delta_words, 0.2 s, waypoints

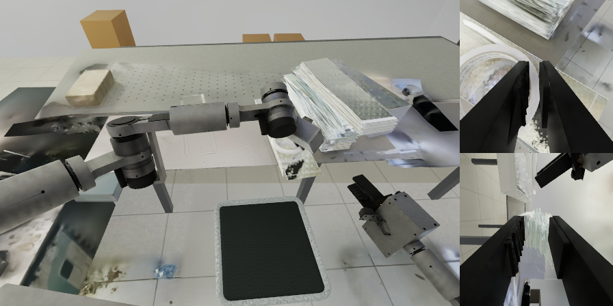R 328 476 339, -30 0 95, -1 -100 0, 26. L 212 463 483, 45 81 38, 65 0 -76, 10. Base. Head 8 46. Camera 549, -1 72 69, 100 2 0

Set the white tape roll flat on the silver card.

R right 0 close 1 L right 4 down 1 near 1 close 10 E500500
